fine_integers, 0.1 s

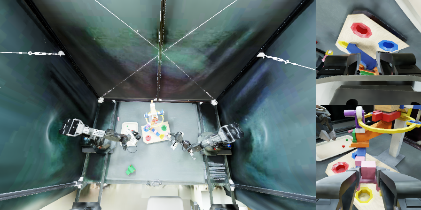R 41 -82 161, 55 78 -29, 82 -57 1, 19. L 44 140 117, 25 -63 -73, 72 63 -29, 25. Camera -218 19 1240, 44 -2 -90, 1 -100 2
4112,-8192,16130,-19140,-10113,-14289,1942,4440,14030,11697,9244,23579,-7266,2538

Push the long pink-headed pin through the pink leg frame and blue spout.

4114,-8273,15787,-19171,-10295,-14303,0,7133,16219,10145,7749,24347,-6003,2582
